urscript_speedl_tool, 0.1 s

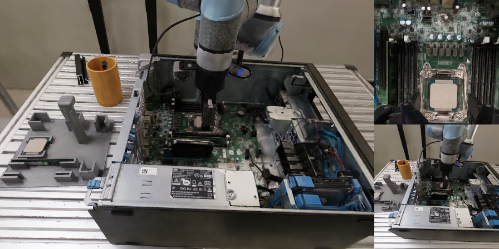R 69 428 440, 0 100 0, 2 0 100, 74. Camera 470, 4 72 70, 100 -5 0

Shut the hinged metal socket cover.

speedl(in_tool([-0.068, 0.001, -0.052, 0.00, 0.00, 0.00]), a=5)
rq_move(39)
